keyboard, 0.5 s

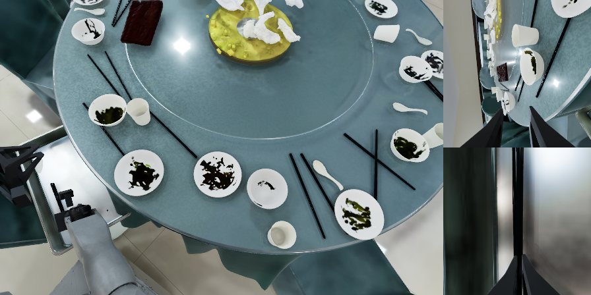R -545 1029 138, -63 77 8, 72 54 44, 5. L -414 572 231, 53 36 77, -16 93 -33, 26. Camera 737, 5 91 40, 100 -5 0

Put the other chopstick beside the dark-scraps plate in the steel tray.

R> a1 r1 s1 z12
